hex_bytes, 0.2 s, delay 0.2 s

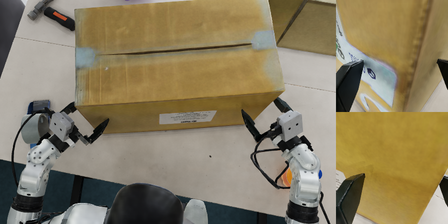R 229 722 232, -48 19 86, 87 1 49, 82. L -192 754 228, 67 12 73, 74 -3 -67, 82. Camera 919, 0 96 29, 100 0 0

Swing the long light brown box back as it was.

7F67BC7C477880081300080E77388F7AB7F97FA000
